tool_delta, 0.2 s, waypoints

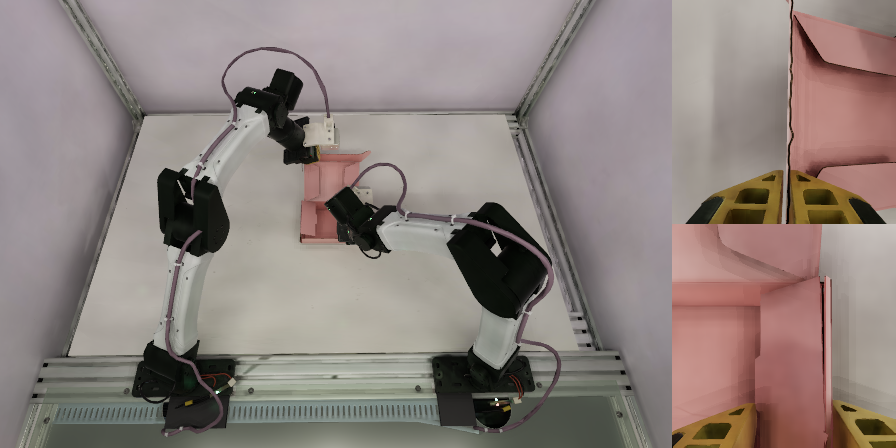R 47 821 453, -7 83 55, 100 5 4, 34. L -50 723 597, 47 86 20, 2 21 -98, 1. Camera 852, 0 87 49, 100 0 0

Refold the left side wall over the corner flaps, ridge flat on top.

R503508499493503498508 L503499499501502500499
